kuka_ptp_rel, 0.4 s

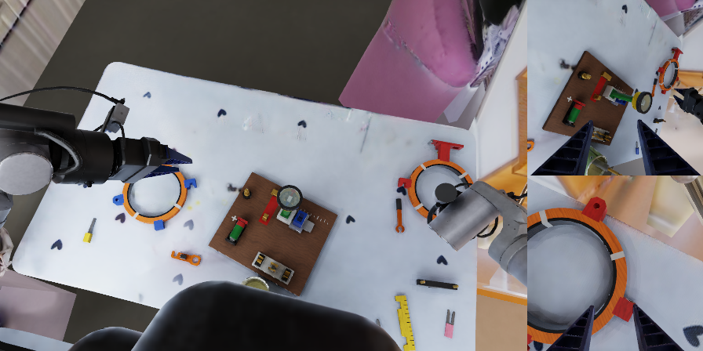R joints -66 -64 87 -79 -52 53 24, 465 -426 73, 35 -38 -86, -85 -51 -12, 39. L joints -7 57 12 -122 86 75 38, 370 213 281, 43 -57 -70, 26 -67 70, 46. Camera 140 -12 915, 36 8 -93, 23 -97 0

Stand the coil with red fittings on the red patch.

R: PTP_REL {A1 1.10, A2 0.18, A3 -0.51, A4 0.97, A5 2.76, A6 -0.30, A7 -0.64}
R: GRIP(37.6)
L: PTP_REL {A1 0.85, A2 -0.09, A3 0.40, A4 -0.91, A5 -1.00, A6 -0.74, A7 2.26}
L: GRIP(46.0)
